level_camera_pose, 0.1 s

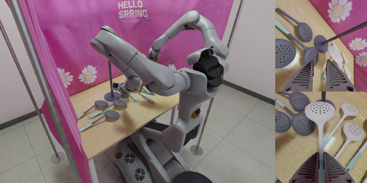R 22 786 1162, -28 96 3, 22 3 98, 14. L -120 745 1048, -25 69 68, 24 -63 74, 42. Camera 897, 0 57 83, 100 0 0
R505696540472596503522503598014 L470686512475569568524437574042

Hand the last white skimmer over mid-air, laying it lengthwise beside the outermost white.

R509698548475597504529504595000 L464685506467569564521440577044
